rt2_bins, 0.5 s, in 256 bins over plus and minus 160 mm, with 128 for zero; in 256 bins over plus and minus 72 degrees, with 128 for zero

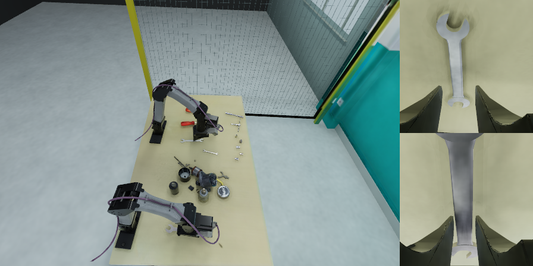R 268 -314 39, -2 0 -100, -1 -100 0, 21. L 269 253 43, -2 0 -100, 12 -99 -1, 31. Camera 371 -534 1057, -6 63 -77, 100 10 1

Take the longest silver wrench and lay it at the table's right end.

0 128 128 116 128 128 128 255 128 131 116 128 128 128 165
